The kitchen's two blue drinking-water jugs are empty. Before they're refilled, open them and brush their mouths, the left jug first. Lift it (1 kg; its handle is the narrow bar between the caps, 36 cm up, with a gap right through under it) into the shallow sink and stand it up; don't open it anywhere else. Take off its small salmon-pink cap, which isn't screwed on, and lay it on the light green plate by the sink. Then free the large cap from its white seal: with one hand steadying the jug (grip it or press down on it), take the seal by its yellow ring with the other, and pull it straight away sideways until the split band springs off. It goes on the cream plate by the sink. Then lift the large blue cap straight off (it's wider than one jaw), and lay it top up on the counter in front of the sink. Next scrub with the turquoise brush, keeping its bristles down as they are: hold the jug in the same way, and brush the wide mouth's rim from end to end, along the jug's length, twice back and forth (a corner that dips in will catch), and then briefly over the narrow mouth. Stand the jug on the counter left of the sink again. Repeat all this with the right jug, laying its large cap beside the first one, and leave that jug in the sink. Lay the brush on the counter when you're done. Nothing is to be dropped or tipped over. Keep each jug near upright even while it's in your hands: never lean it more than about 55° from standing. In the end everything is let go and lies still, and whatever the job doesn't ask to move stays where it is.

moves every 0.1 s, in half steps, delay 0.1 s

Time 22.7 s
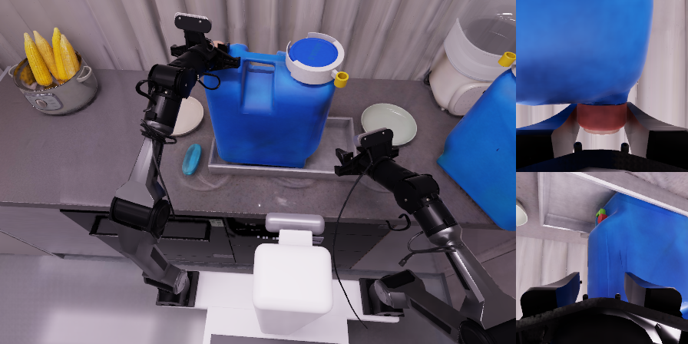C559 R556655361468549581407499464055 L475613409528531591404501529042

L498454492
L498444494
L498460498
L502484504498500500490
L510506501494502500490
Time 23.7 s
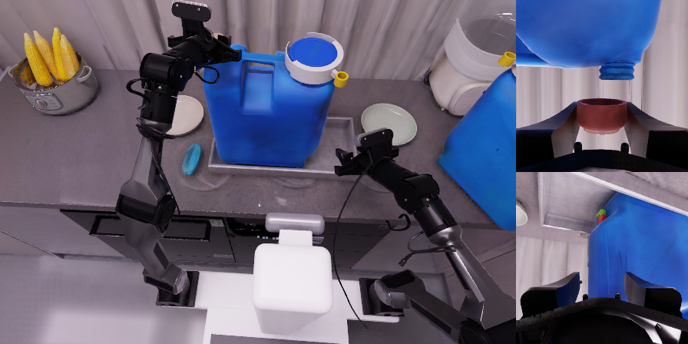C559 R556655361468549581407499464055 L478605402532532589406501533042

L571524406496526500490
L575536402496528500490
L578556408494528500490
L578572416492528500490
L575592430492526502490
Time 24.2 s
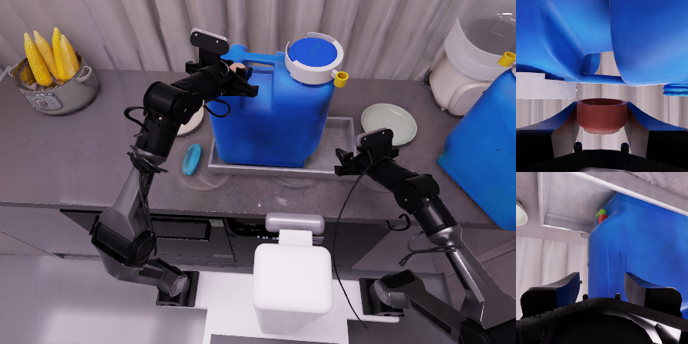C559 R556655361468549581407499464055 L492612379548536580414502551042

L575608440490524504490
L574624452490522504490
L572634460490520504490
L567646471492518506490
L565652475492516506490
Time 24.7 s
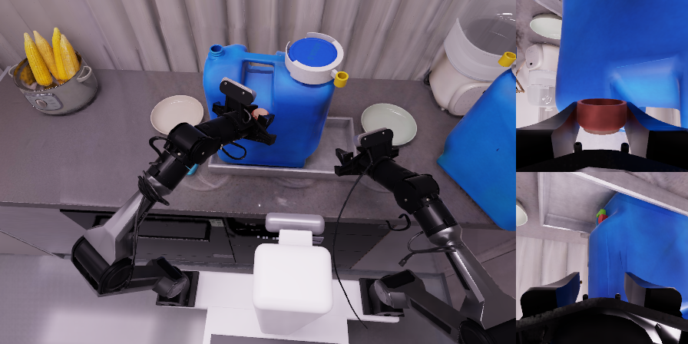C559 R556655361468549581407499464055 L504633367558542570422503563042

L559660479494516506490
L555666479494514506490
L547668482496514506490
L545668484496512506490
L537662484498512506490
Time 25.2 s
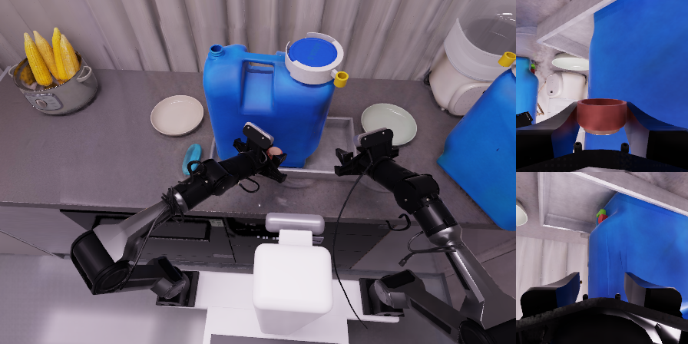C559 R556655361468549581407499464055 L513663361562547562428502570042

L531650480498512504490
L521624479498512502490
L517604479498510502490
L513578483498508500490
L509562486498508500490
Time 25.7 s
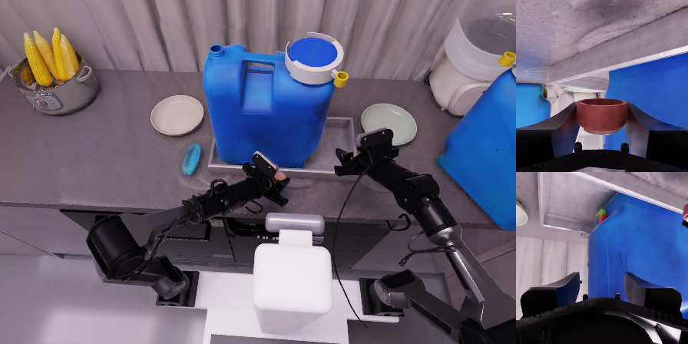C559 R556655361468549581407499464055 L516687358565548558433501574042

L505544490
L504534494
L502528498
L500526498
L498526498494498504490
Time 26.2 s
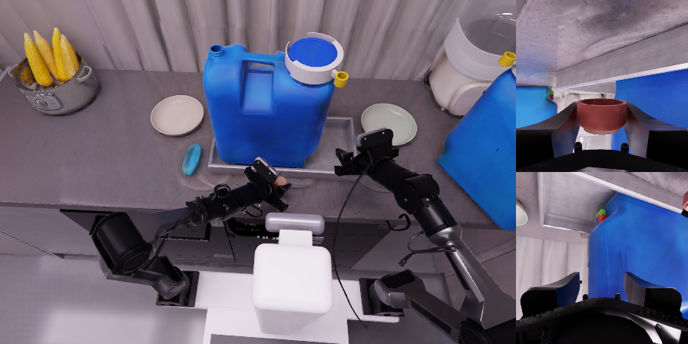C559 R556655361468549581407499464055 L517690357568547557436501577042

L498526498496498504490
L500522498
L500516496
L502506498
hold
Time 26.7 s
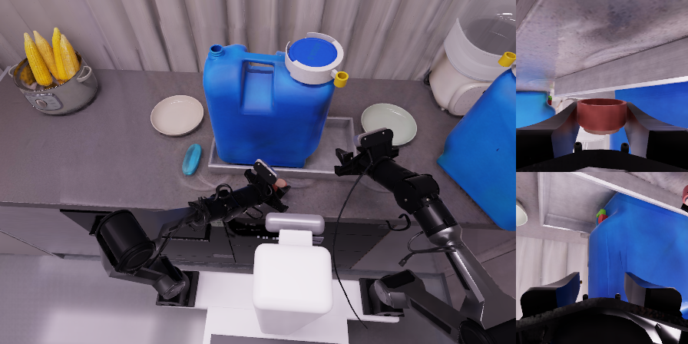C559 R556655361468549581407499464055 L517693356566549556435501576042

hold
hold
L502504500
L504508498498502500490
L502520498
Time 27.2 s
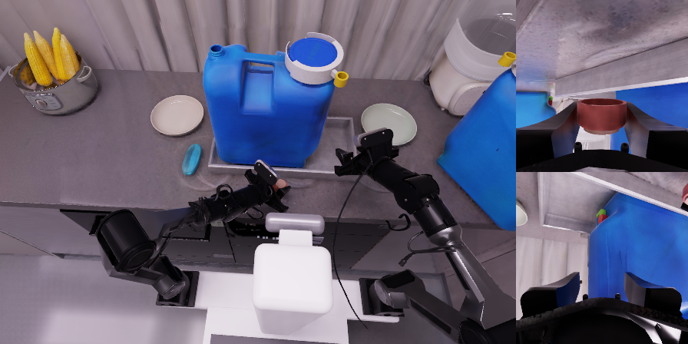C559 R556655361468549581407499464055 L517694356567549556435501576042

L502532498
L500542498
L500546500
L500546500
L498546500
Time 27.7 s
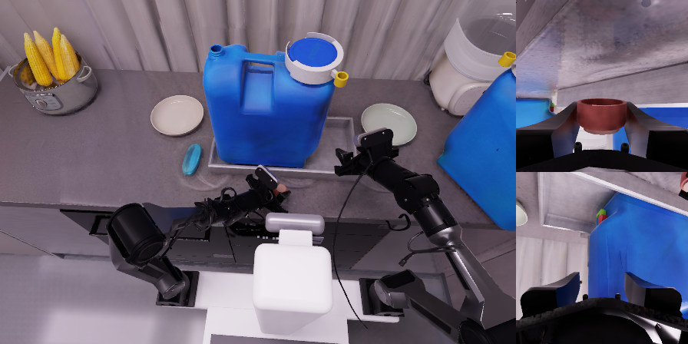C559 R556655361468549581407499464055 L518701356567550555436502577042

L498540500
L498534500
L500524502
L500516502502500498490
L498508500
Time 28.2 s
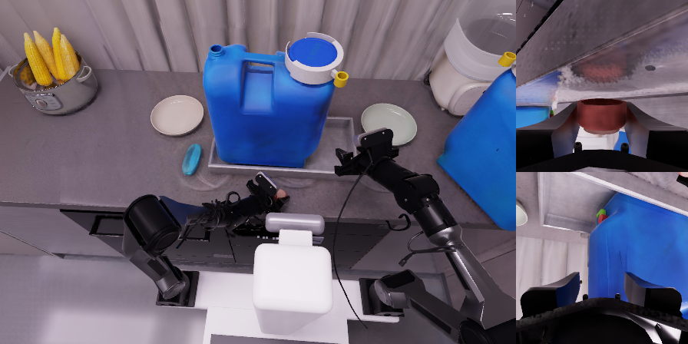C559 R556655361468549581407499464055 L518709356567550555436502577042

L498504500
hold
hold
L496500500500500500524
L496500500500500500524
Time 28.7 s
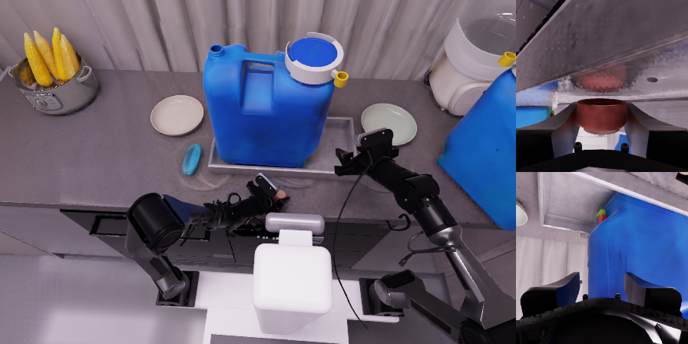C559 R556655361468549581407499464055 L518710356567549555436502577043

L498500502500500500520
L498498502
hold
hold
hold
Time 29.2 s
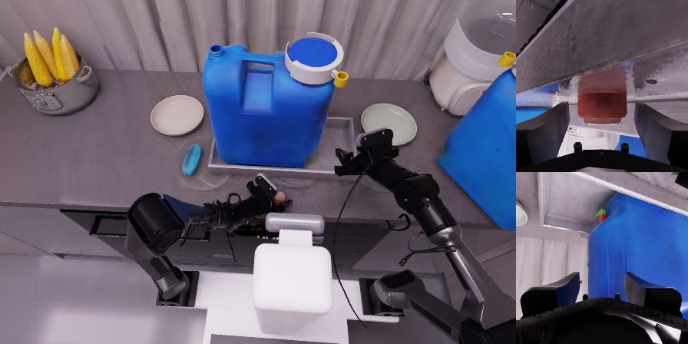C559 R556655361468549581407499464055 L518710355567549555436501577065

L498494500
L498488498
L496474494
L492462492
R492510502500500500517 L487442489
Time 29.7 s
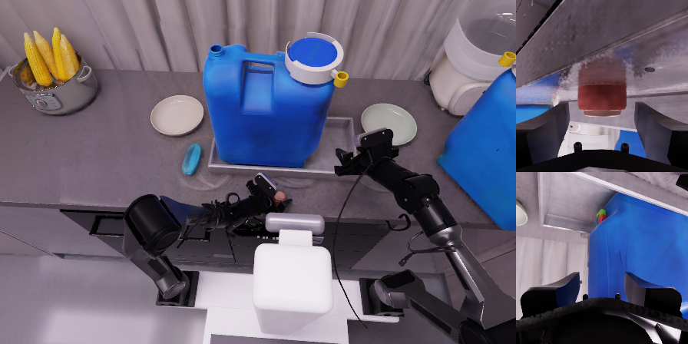C559 R556655361468549581407499464055 L518708355568549555437501577065

R482520503498498500517 L487428485500502502500
R466542506498494500510 L487402489508506506500
R454560508498490498500 L490384497518508509500
R434586507498484496500 L486366509533510516500
R420600502500480496500 L485356519543510524500
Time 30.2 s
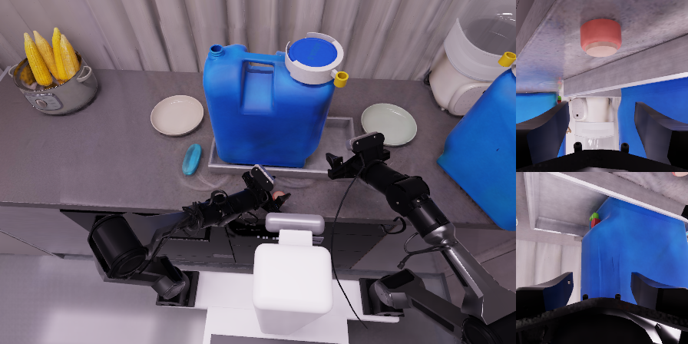C559 R550663361464549579409498460071 L515687353569546556440492580065

R403612491502472496500 L481344529556510535500
R393618479504468498500 L480336537566510545500
R396608467504464500500 L472334539571506553500
R402598459506464502500 L466334540573504558500
R420576456504468502500 L456340542573496562500
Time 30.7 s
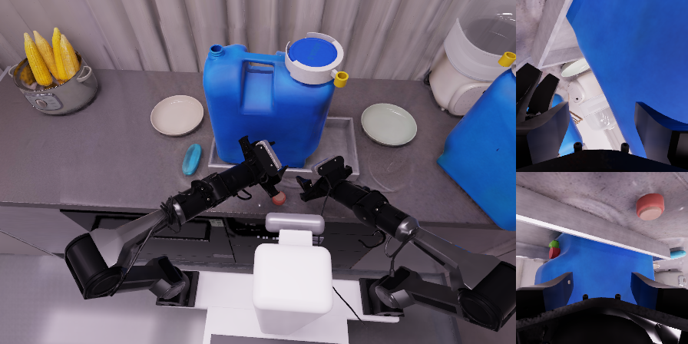C559 R532684357451550571418499443071 L512657360563537568453449572065

R432562455504472502500 L448342545571492567500
R450542462504478502500 L440356549566484569500
R464532470504482502500 L437370553562478571500
R479518483502490502500 L443404553547476566500
R489508489502494502500 L449428553537474560500
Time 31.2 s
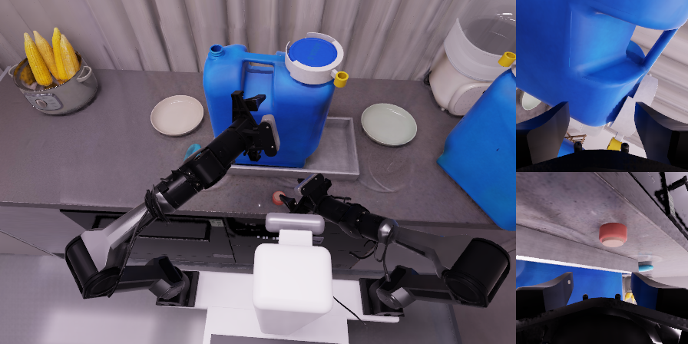C559 R521695351439548563428499431071 L501623370545521587485406531065

R494504492 L460454544524478547500
R496504492 L468472536518480537500
R498504492 L477488525509484524500
R498506492 L483496519505488516500
R498504494 L485500515502490510500
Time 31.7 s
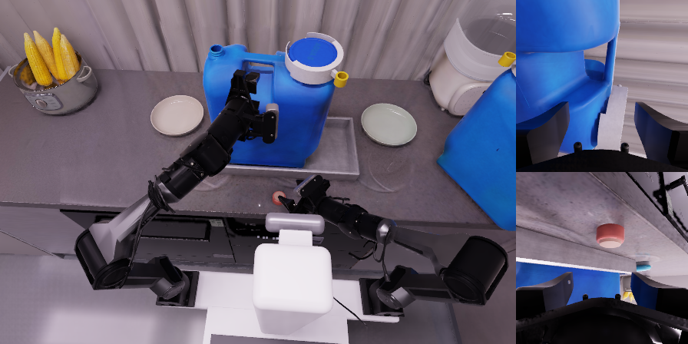C559 R521695350439548563428499431071 L497616374535518592502402519065

R498502496 L487500511500492508500
L489500511500492506500
L489500511500492506500
L490502508500492504500
L492502506500494504500
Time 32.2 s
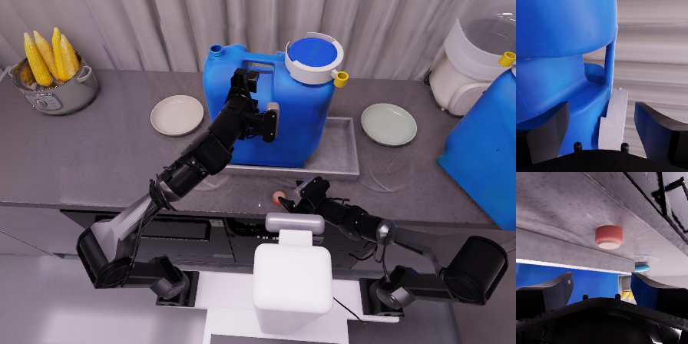C559 R520695350438548563428499430071 L497616376533519593505402518065

L496500502
hold
hold
hold
hold
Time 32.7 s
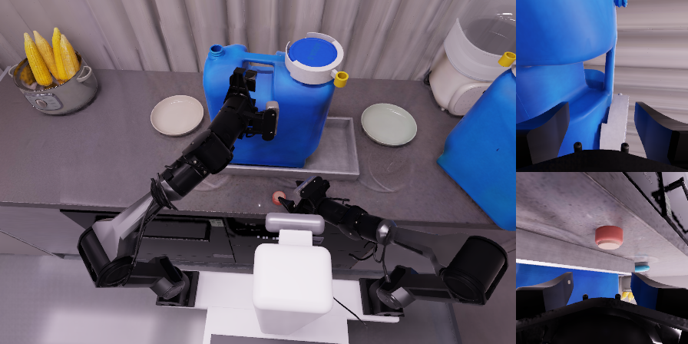C559 R520695350438548563428499430071 L496616376530519593505402518065

hold
R498502500
R494506502
R486514507500498500500
R481520511
R475524515
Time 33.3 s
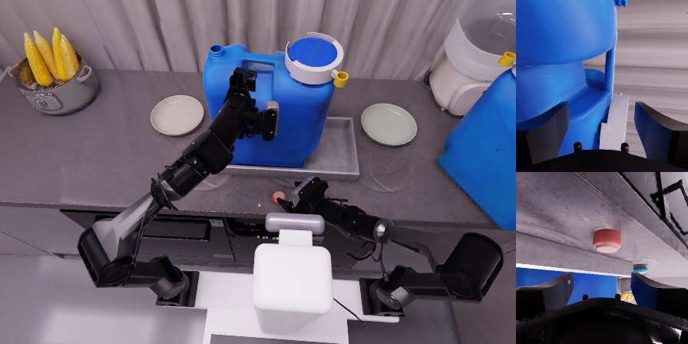C559 R519697350438549562429499429071 L496616376531519593505402518065

R471526517502498502500
R471528521
R471528521502498504500
R477524519
R481518517
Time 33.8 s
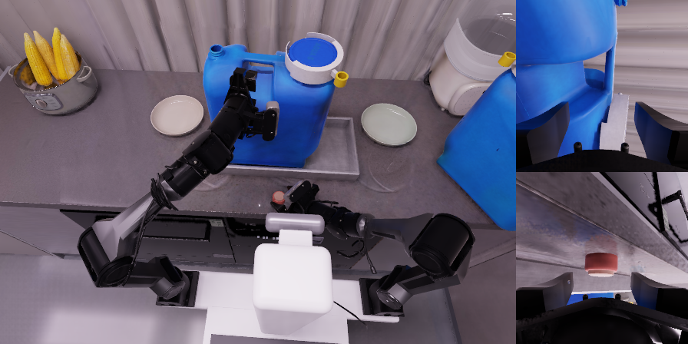C559 R514708352437551559431499428071 L496616376531519593505402518065

R487510513504500504500
R491504510504500504500
R492496508506500504500
R494494508504502504500
R498494506
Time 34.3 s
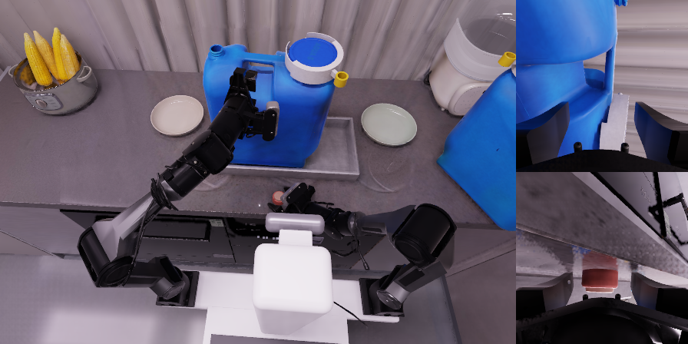C559 R513711353436549559431499427071 L496616376531519593505402518065

R500494506
R500494504
R500494504
R502494504502502500460
R502494504502502500460
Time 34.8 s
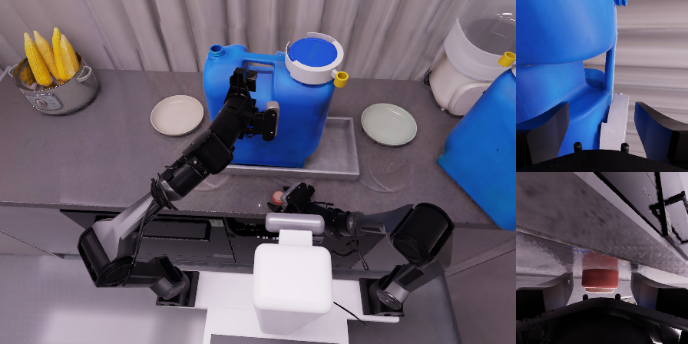C559 R513711353436549560431499428065 L496616376531519593505402518065

R500494504500502500460
R500494502500500500460
R500494502500500500460
R498494500500500502460
R498488500
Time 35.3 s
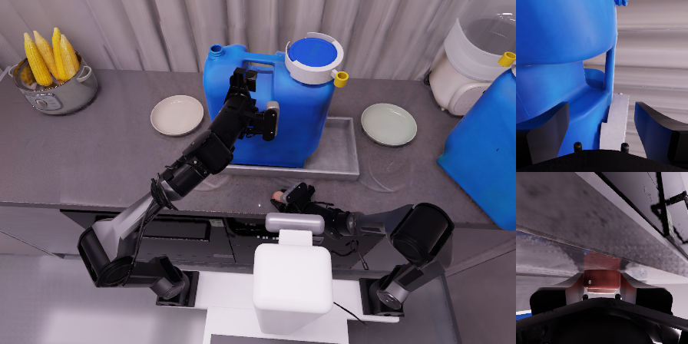C559 R513711354437549560430499428043 L496616376531519593505402518065

R498482500
R498470502
R498458504
R512448509502504500490
R529442515500508498490
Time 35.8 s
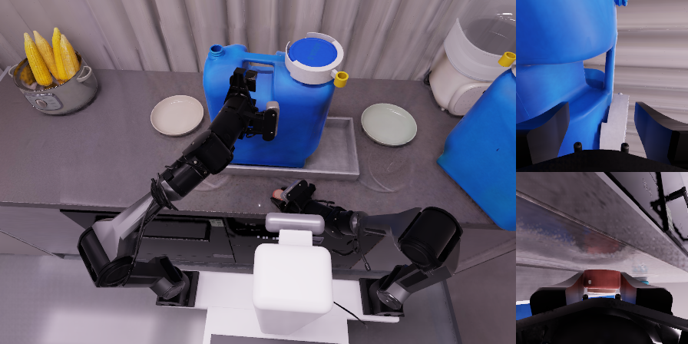C559 R513707354437549560430498429043 L496616376531519593505402518065

R557440525500516496490
R580438534498522494490
R604442543496530492490
R621446550496538492490
R635450559496544492490
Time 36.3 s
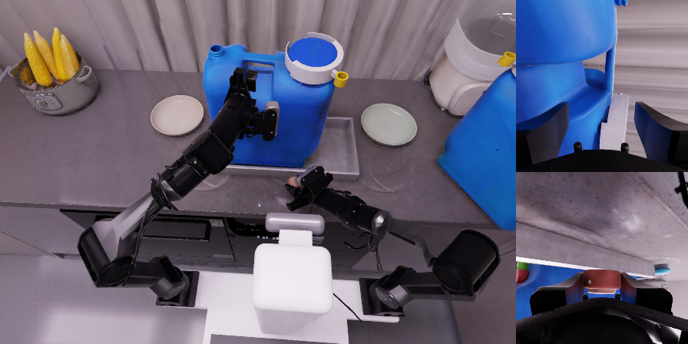C559 R526695359447551568421499439043 L496616376531519593505402518065

R644454567496548492490
R642452577496550496490
R638452585496548498490
R633450595498546500490
R629452604500544500490
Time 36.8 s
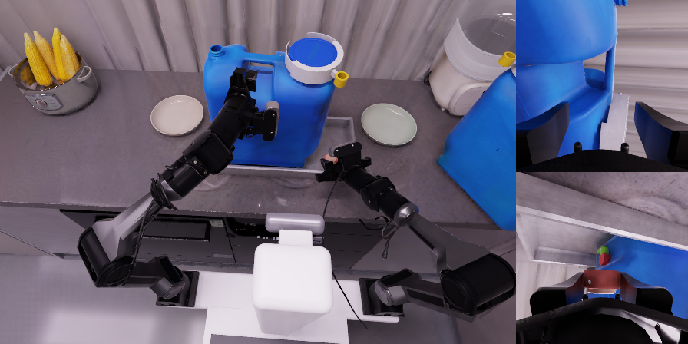C559 R557682376476553581404501472043 L496616376531519593505402518065

R624464614500540500490
R622472620502536500490
R620482624502534500490
R620486626504530502490
R620496626506528502490
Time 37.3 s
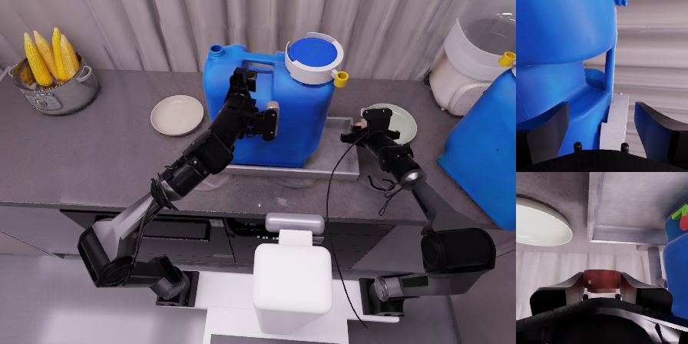C559 R581676401498552585400500497043 L496616376531519593505402518065

R622502624506526500490
R620514620506524500490
R620520616508522498490
R611526601508518498490
R604526587508516498490
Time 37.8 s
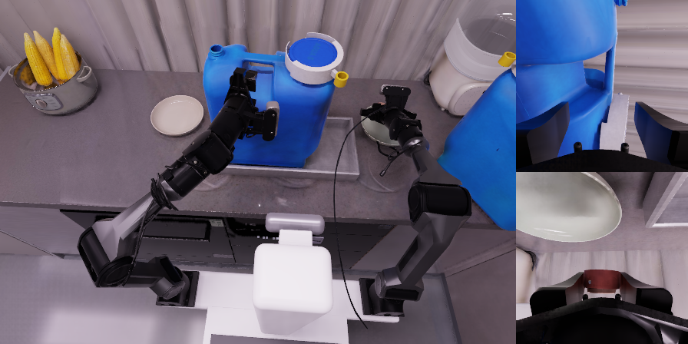C559 R604684426511552584401499514043 L496616376531519593505402518065

R587516568510512498490
R573506554510510498490
R554492537510508498490
R541480528510506498490
R527466515512504497490
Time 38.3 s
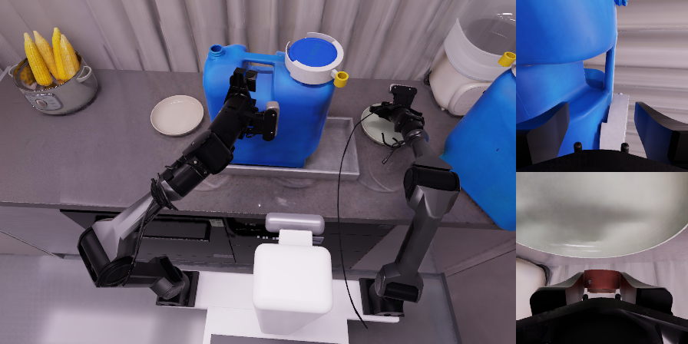C559 R616696437516554583402499519043 L496616376531519593505402518065

R518456507512502497490
R512452501512502497490
R512448501512502497490
R512448501512502497490
R512448501512502495490
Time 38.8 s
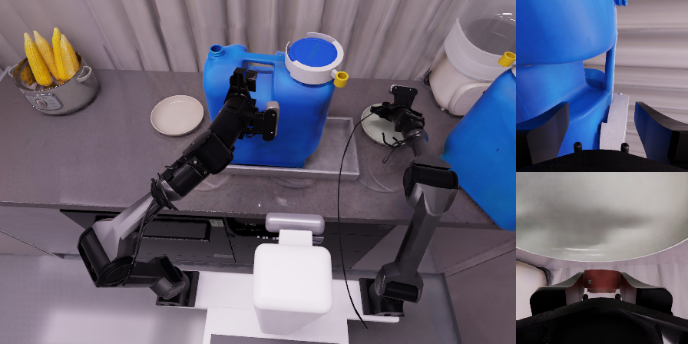C559 R617697438516554583402499519043 L496616376531519593505402518065

R510452501512502497490
R508460502510502498490
R504474500
R502490500
hold
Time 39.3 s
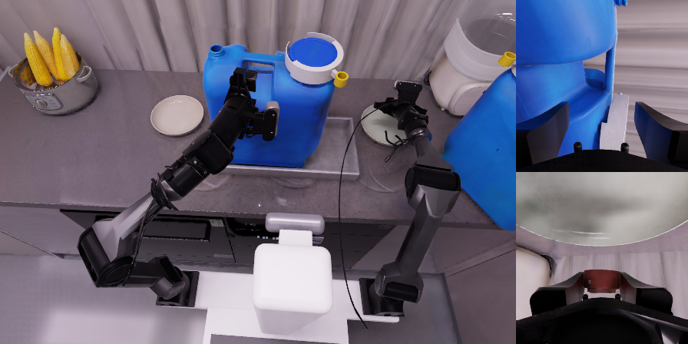C559 R618691438517549585402499520043 L496616376531519593505402518065

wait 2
R498510498
R498518498496500500490
R500532496
R502548492496502498490
R503566490
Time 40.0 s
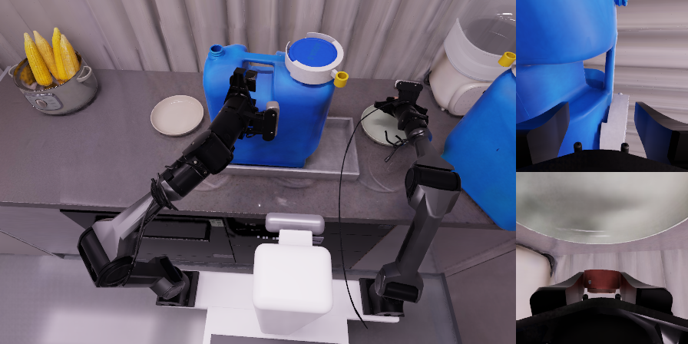C559 R619691438518548586402500521043 L496616376531519593505402518065

R503578490494504500490
R501578490494502500490
R498576492
R494564494
R490556497
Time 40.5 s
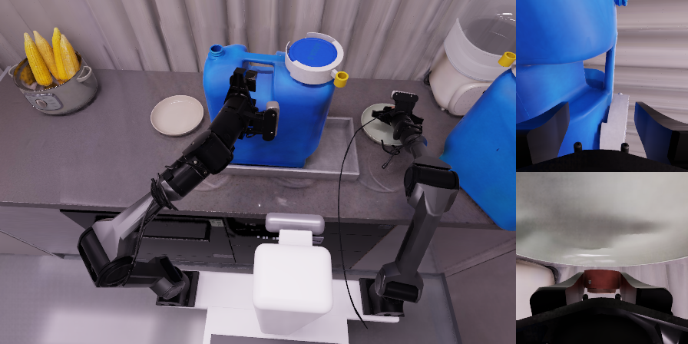C559 R620702437520549585403500523043 L496616376531519593505402518065

R484546499
R482540499
R482534499
R484530497
R488528497
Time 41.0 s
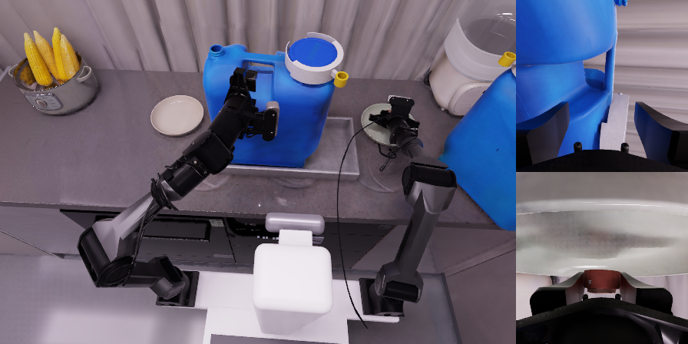C559 R618705437520548585403501523043 L496616376531519593505402518065

R490526497
R492526496496498502519
R492526496496498502519
R492526496496498502516
R492522496
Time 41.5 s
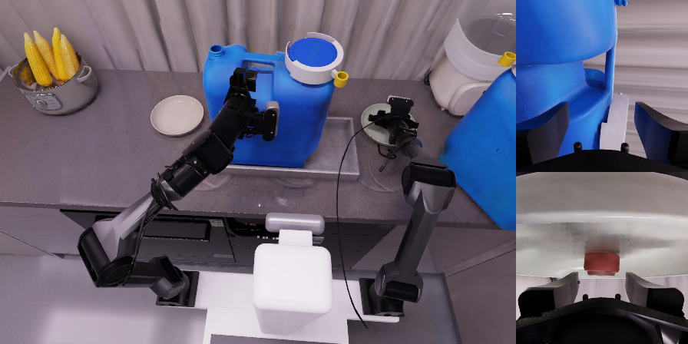C559 R618706437520548585403500523059 L496616376531519593505402518065

R494516496
R496506498
hold
R500494500
R502490498
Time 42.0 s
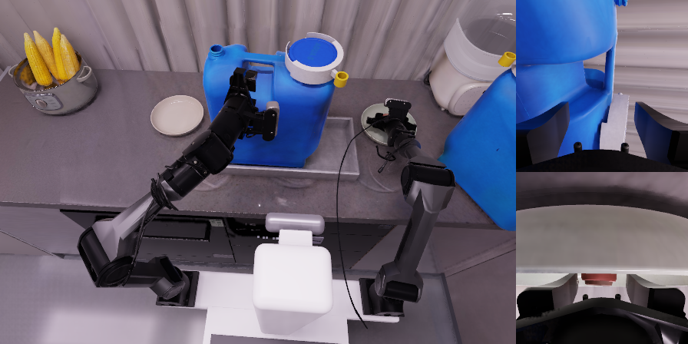C559 R617708436519550584402500522060 L496616376531519593505402518065

R502480492
R501468488
R503448482
R505436476
R502426470498500500494
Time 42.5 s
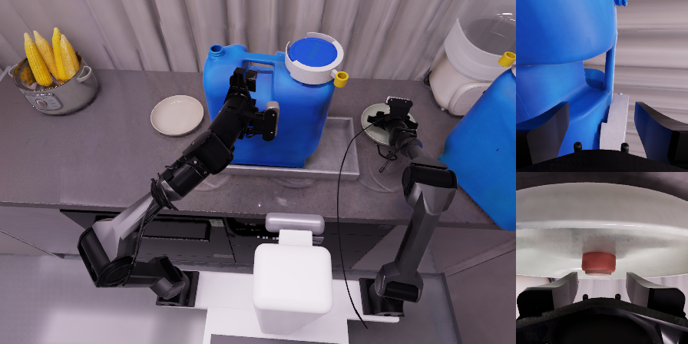C559 R617702435519549585402500521060 L496616376531519593505402518065

R500422464498500500494
R488414459498498500500
R476408455498496502500
R456402452498490504500
R439400449498486504500
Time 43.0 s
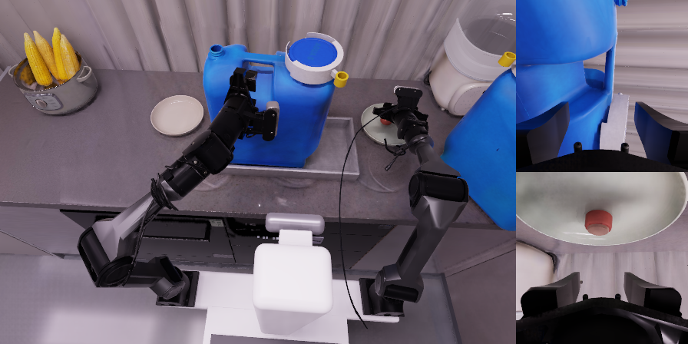C559 R615686429518548586402501520054 L496616376531519593505402518065

R425394440500482504500
R415392432500480504500
R414392422498480502500
R414394416498482502500
R417400408498482502500
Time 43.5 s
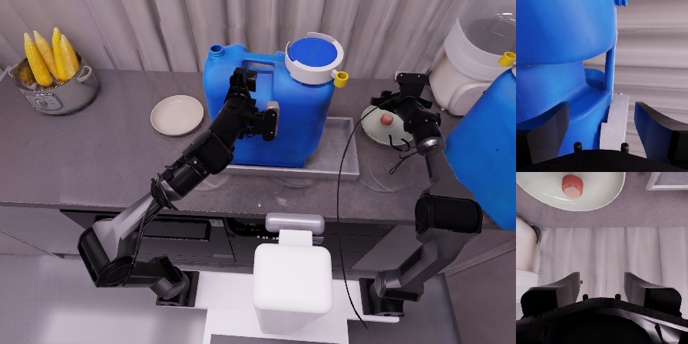C559 R597657414505544589400500506054 L496616376531519593505402518065

R421406402498482500500
R423412398498482500500
R421420398498480500500
R419424398500478500500
R415426400502476500500
